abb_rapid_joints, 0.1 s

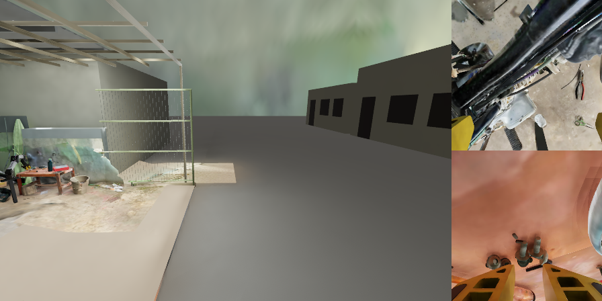R joints -37 153 142 -88 25 -45, 333 -649 39, -37 -25 -90, 20 -96 18, 21. L joints 14 78 97 -84 6 10, 273 359 305, 43 0 -90, 3 -100 1, 94. Camera -4521 732 1173, 48 -85 -22, -87 -49 0
T_ROB_R: MoveAbsJ [-37.0,152.7,141.6,-88.2,24.6,-44.8], vmax, fine, tool0;
T_ROB_R: g_MoveTo 20.9;
T_ROB_L: MoveAbsJ [13.6,77.8,96.8,-84.0,5.6,10.4], vmax, fine, tool0;
T_ROB_L: g_MoveTo 94.4;

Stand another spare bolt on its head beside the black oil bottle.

T_ROB_R: MoveAbsJ [-36.8,155.3,144.9,-89.8,26.2,-45.3], vmax, fine, tool0;
T_ROB_R: g_MoveTo 18.3;
